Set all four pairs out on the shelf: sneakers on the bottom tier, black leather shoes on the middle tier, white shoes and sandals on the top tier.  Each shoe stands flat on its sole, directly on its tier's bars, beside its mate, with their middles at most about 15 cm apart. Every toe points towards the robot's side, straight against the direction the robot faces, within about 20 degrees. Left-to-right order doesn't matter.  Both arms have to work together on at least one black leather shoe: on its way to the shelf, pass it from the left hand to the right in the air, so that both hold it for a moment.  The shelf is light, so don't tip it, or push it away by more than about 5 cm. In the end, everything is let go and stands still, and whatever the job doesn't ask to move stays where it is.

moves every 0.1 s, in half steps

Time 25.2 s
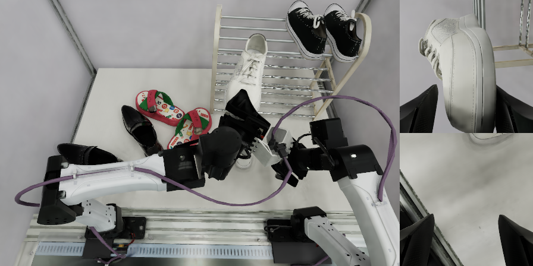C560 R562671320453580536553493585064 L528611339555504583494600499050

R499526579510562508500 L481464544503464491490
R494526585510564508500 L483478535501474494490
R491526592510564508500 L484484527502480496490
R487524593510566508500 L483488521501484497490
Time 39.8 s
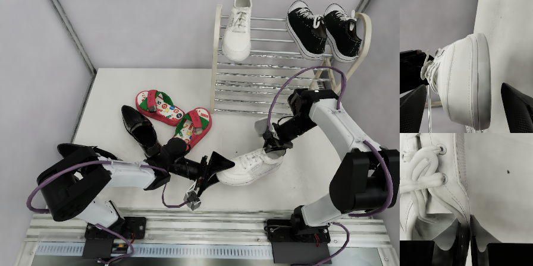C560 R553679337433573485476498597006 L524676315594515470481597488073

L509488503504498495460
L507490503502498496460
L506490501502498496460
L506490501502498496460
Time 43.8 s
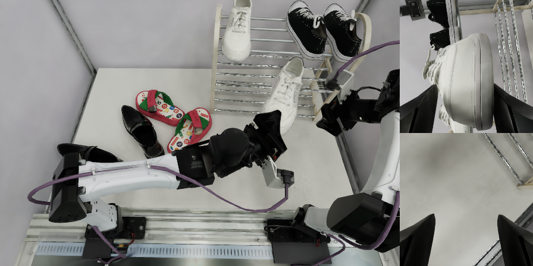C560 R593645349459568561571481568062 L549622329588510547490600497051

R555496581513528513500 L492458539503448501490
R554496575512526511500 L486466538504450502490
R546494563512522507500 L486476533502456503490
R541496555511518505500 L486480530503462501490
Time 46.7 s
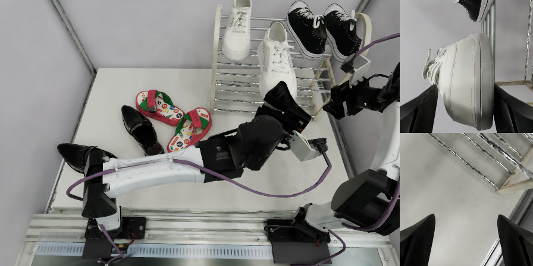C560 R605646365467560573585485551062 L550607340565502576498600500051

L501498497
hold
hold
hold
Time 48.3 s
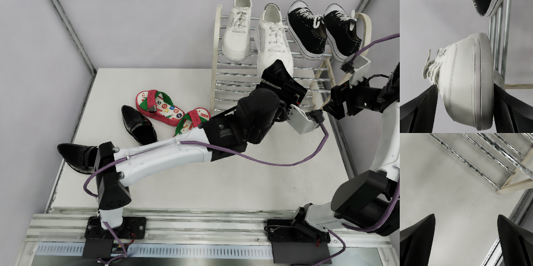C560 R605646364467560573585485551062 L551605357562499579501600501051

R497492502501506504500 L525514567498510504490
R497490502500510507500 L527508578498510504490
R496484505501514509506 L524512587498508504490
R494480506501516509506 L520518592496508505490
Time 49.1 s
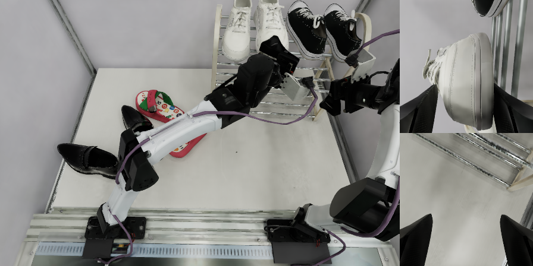C560 R601642364471559576593497537068 L554608383563499578501600501050

R487450520506546527506 L519550540495508503490
R488448522507548529508 L511546517497508502490
R489446524508550531500 L508538504497508499490
R492450524508552531505 L498534501497506499490
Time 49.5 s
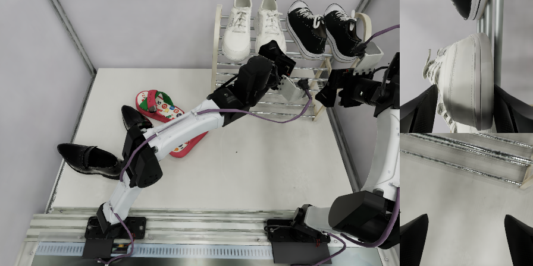C560 R598637365478555581598509520076 L556615387564502577498600499050

R493450526509552532500 L483514499501506497490
R496450527511552531500 L474500500499504496490
R498448526514552532500 L471502500
R499448524514552532505 L475504502496502498536
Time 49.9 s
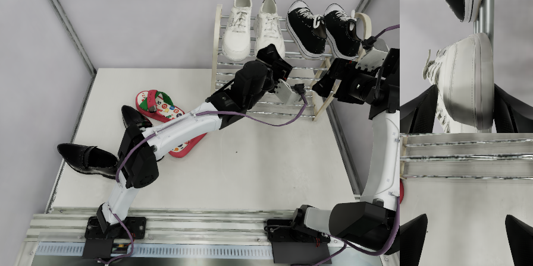C560 R595632366488552584597525498078 L555618387566500575499600501050

R500446526516552532505 L478510503496500498536
R500448526516552532505 L479514502494498499532
R500448526518550534500 L484524501494498502500
R502448525518550534500 L488526500492500503500
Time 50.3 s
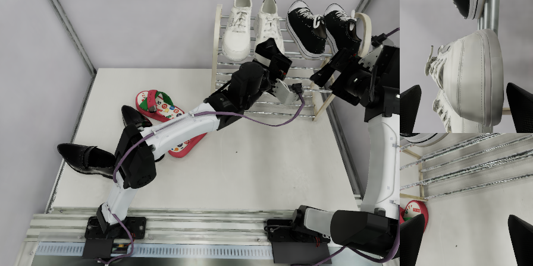C560 R592627368500549587587542477084 L554618387566497575502600502085

R505446526520550535500 L488524500493500504500
R505448526520550535500 L487520487492500505500
R502448525520550535500 L485518474492500505500
R504450524520552535500 L484516451492500505500
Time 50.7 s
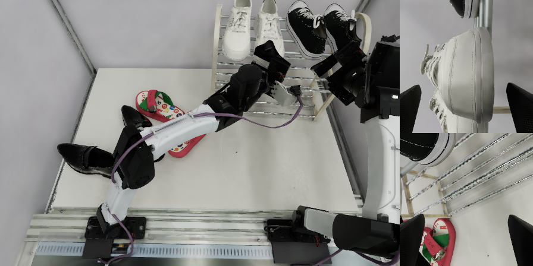C560 R590623369508547588574556463084 L553619387566498575501600502085

R504450524522552533500 L480512434492498505500
R507456522521552532500 L476504413492504505500
R509458521521550532500 L470498403492508505500
R514462517518542524500 L468500425492508505500
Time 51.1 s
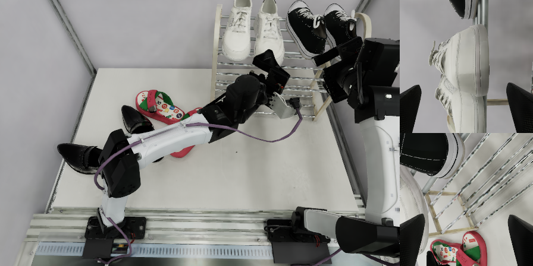C560 R587618371520544588553570453084 L550617374568499574500600501085

R515468516517538522500 L452496441492512505500
R515476516515536519500 L443500449490518507500
R511480517513534520500 L433514446489524512500
R510484515512528514500 L451516455488524510500
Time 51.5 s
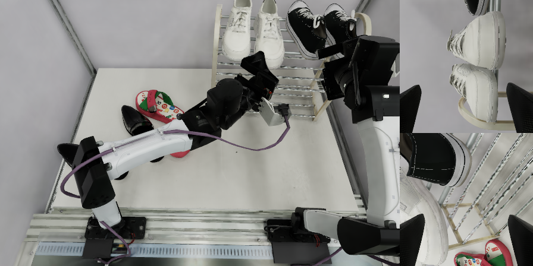C560 R587615372527541587538578451084 L541610365572497569502600502085

R510486515510528515500 L450518456489526512500
R511492517508530516500 L448532457485528514500
R508492516509532518500 L440552453484532520500
R509496518506528513500 L455554460484528520500
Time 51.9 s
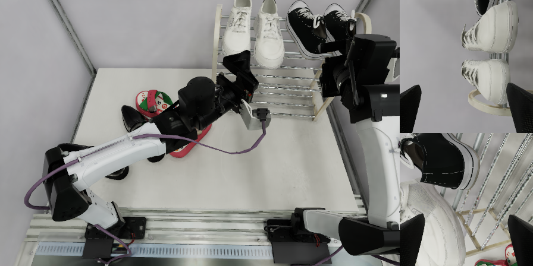C560 R586612372533539586526584452084 L530605359579495561504600503085

R511500517506528513500 L453546457485528517500
R512502518507530514500 L452550453485530517500
R509502518508532516500 L444562448484532520500
R509502518506528513500 L455562458484526520500
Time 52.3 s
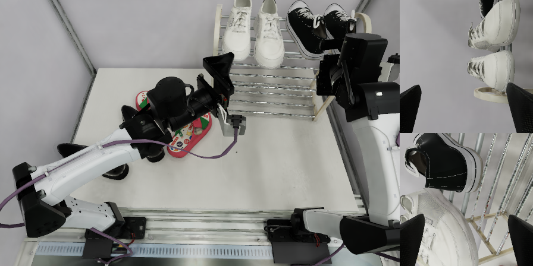C560 R585612373538539584514587453084 L520602353585494552505600504085

R511500517506528513500 L456556455485528517500
R511502517507530514500 L457562452483528518500
R510502515508532516500 L448574450483530521500
R508506516506528513500 L461572459483526521500
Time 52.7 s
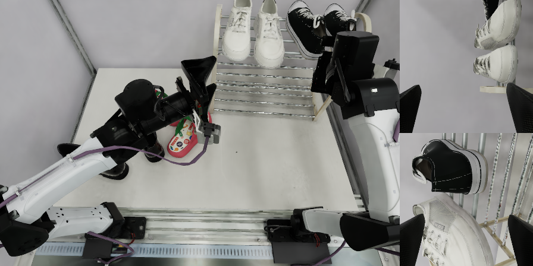C560 R585611374543540581501590456084 L509599346590492543506600505085

R510506515507528510500 L460566454483528518500
R512506514507530510500 L461570451482528519500
R509506513508530512500 L453582450481530522500
R509506513507526510500 L466578455480526520500
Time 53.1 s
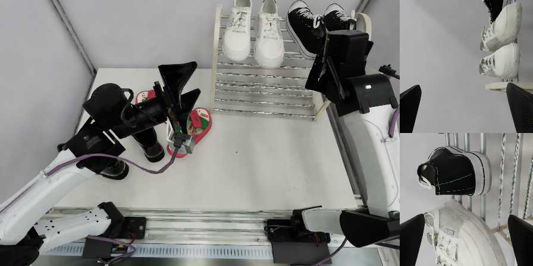C560 R584610375547540579490591460084 L498596339593490535508599507085

R510508512507526507500 L467574450479528519500
R510508512506524506500 L469578449477528520500
R509506513506524506500 L459586448475528521500
R509506513504522502500 L470584458475524521500
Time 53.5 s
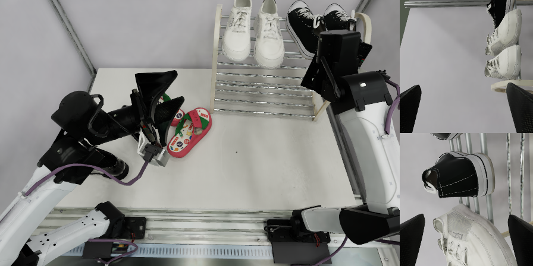C560 R584610375551539576481592465084 L489594331596489527509599510085

R509508511504520502500 L471580449476526518500
R508510509503520501500 L472578447473526518500
R508510509503518501500 L469584453472524519500
R509510511502516499500 L481582464469522518500
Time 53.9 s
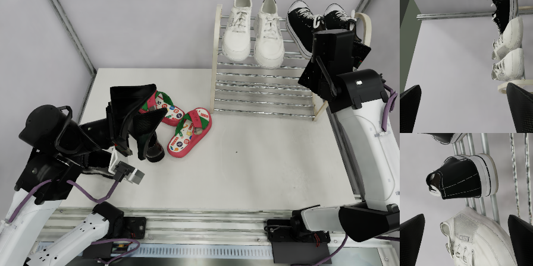C560 R583609376554539575476592469084 L480593321597488520509598515085

R509510511499512496500 L490578466468522516500
R510510508497510495500 L495580474465520516500
R508510509496508493500 L493578478467516515500
R507512510496508493500 L492574481466514513500
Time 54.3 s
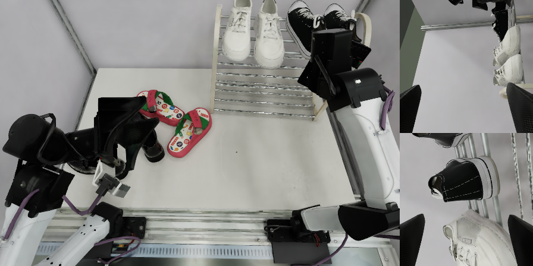C560 R584609376556539573475592470084 L476593315598489514508598517085

R505512508496506493500 L497572488464512511500
R503508505497504495500 L501572497463512513500
R504502499 L503572501462510511500
L502570503462508511500
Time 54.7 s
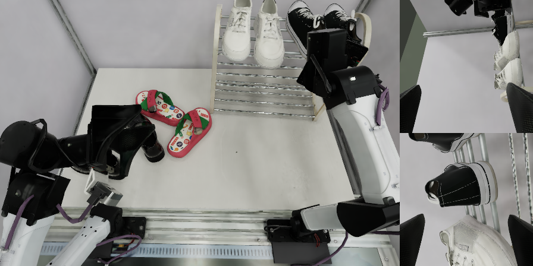C560 R585611377558539571476592470084 L475594311599490511508598518085

L501568502462508511500
L501566502462508511500
L504566509461506509500
L505562511462506508500
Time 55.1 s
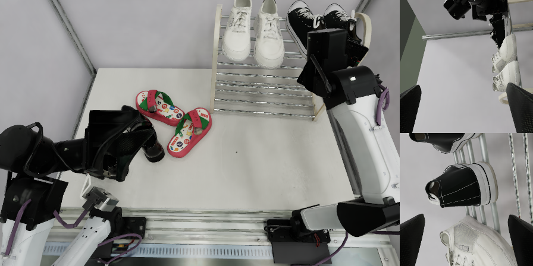C560 R585611377559538571476592470084 L474595309599491509507598518085

L505560516462504508500
L506560520462504508500
L508562523462502508500
L508560523462502508500
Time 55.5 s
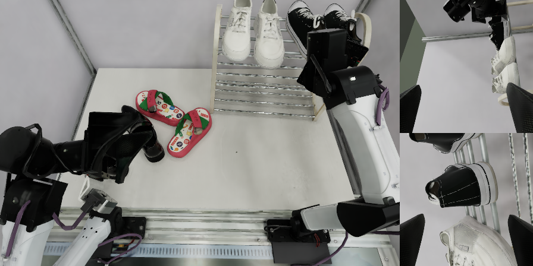C560 R585611377559538571476592470084 L474596308599492508507598516085

L508558523464502507500
L505546518470502505500
L504534514477502505500
L502520511483500504500
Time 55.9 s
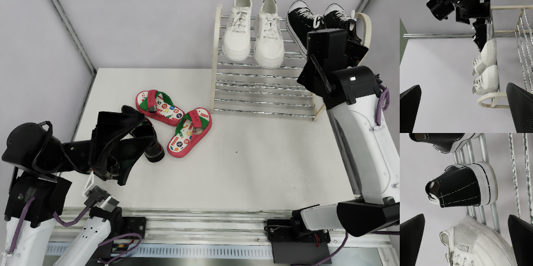C560 R585611377559538571476592470084 L474602310600495508504600504085

L502510506492500503500
hold
L499492496
L499490496
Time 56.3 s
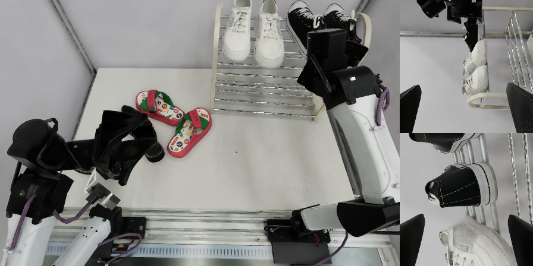C560 R585611377559538571476592470084 L475604311600497508503600498085

L498488494506500498500
L499488496506500498500
L499488496506500498500
L498488494506500498500
L498490497506498498500
L499492498
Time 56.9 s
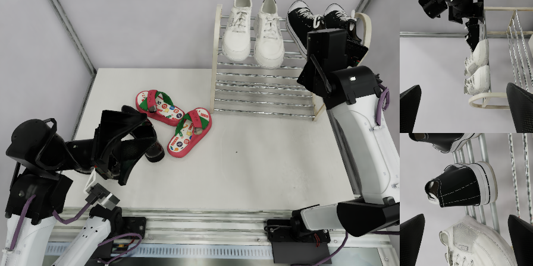C560 R585611377559539571476592469084 L475603311600497508503600500085

L499494498
L499496498
hold
hold
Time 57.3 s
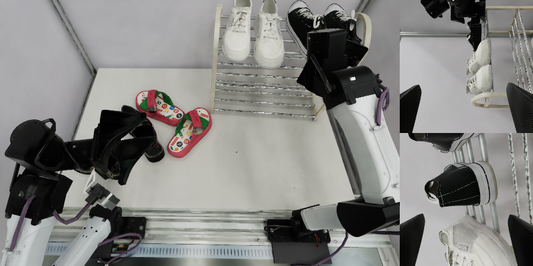C560 R585611377558539571476592469084 L474602311600496509504600501085

hold
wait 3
R500502512
R501502523
R502508544
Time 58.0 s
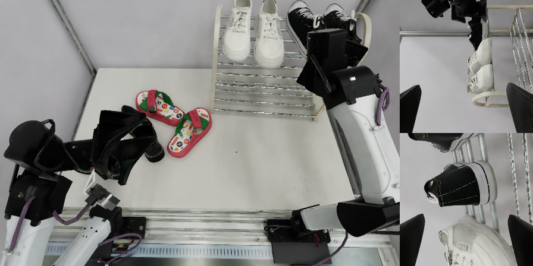C560 R584611377558539572477592469084 L474602311600496509504600502085

R504512564
R508518571
R510518570
R508514552509498499500
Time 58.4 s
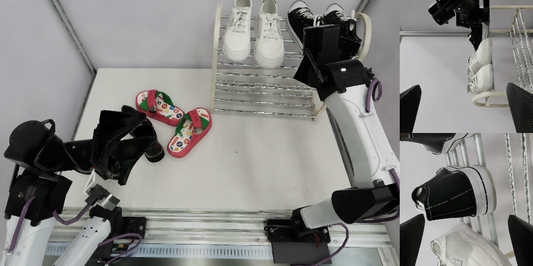C560 R586615385558540571477591467084 L474602311600496509504600502085

R506512542512496497500
R505512533514498493500
R504506524518498491500
R505490516523498487500
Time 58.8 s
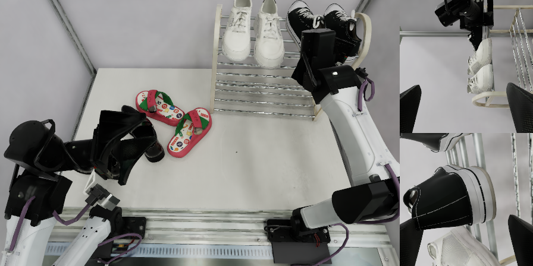C560 R586618389558537573479593469084 L474602311600496509504600502085

R508488512525500484500
R510486515527502482500
R511486517527504482500
R513486516528504481500
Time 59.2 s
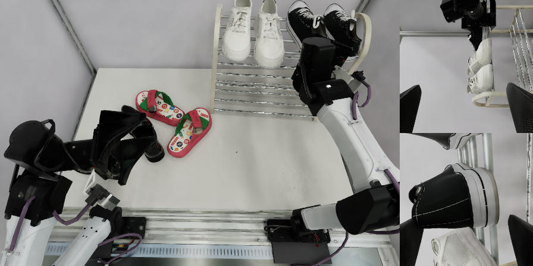C560 R586618390559524577487597480084 L474602311600496509504600502085

R514484517530504480500
R515484512528504481500
R515484509526504481500
R516484506522506486500
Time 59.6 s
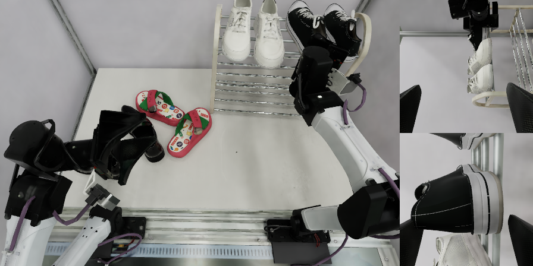C560 R587618392560510579495599491084 L474602311600496509504600502085

R517484503518506488500
R514486500513506491460
R513488498511504495460
R513496498506504498460
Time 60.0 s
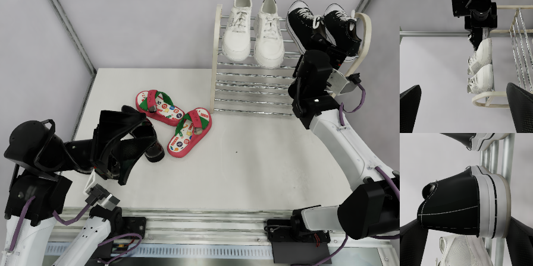C560 R587617393560504580499600495074 L474602311600496509504600502085

R513494498506504498460
R513494498506504498460
R513494498504504499490
R513494498506504501490
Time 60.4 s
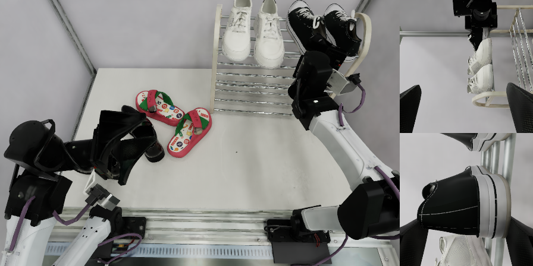C560 R587617393560503580501600496074 L474602311600496509504600502085

R511496498
R508494497
R503482498
R502470499
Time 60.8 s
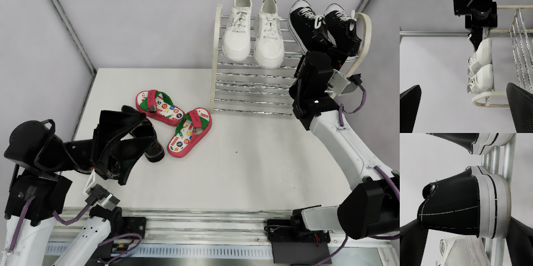C560 R588617393561502579501600497074 L474602311600496509504600502085

R502450496
R501430494506502501490
R499406491511502502490
R495388489517500503490
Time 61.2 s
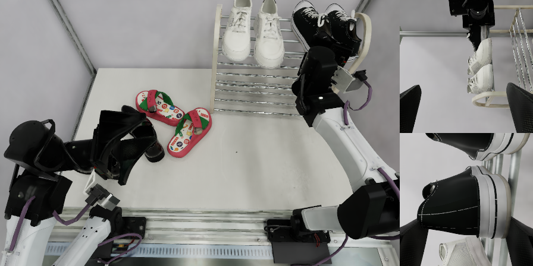C560 R590614392563504578503600492074 L474602311600496509504600502085

R488360482524498503490
R484338475528496506490
R475324462528490506490
R474362467525488505490
